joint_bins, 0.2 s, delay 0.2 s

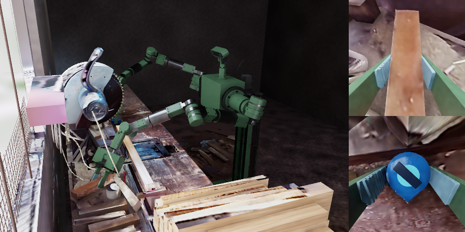R joints 19 68 -33 -66 108 67 46, 706 -340 30, 21 -4 -98, -14 -99 1, 64. L joints -18 79 54 -52 -95 48 -77, 916 418 24, 56 34 -76, 51 -86 -1, 48. Torso joints 566. Base. Head 0 28. Camera 986 1672 787, -31 -89 -34, -94 33 0

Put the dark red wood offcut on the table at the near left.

141 114 123 95 124 125 144 69 126 130 123 136 121 135 141 9 128 128 128 128 128 128
